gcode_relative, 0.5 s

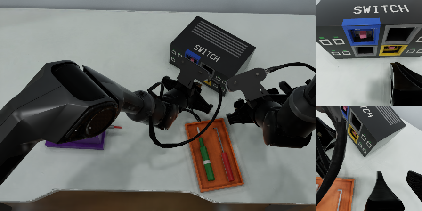R 349 -231 99, 70 -7 -71, 23 -92 32, 47. L 425 -114 30, 64 -49 -59, -61 -79 0, 0. Camera 1 0 707, 48 -1 -88, 0 -100 1

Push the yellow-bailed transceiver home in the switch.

T1 G91 G1 X0.0 Y0.0 Z0.0 A0.0 B0.0 C0.0 S48.4
T2 G91 G1 X-9.2 Y7.5 Z-1.1
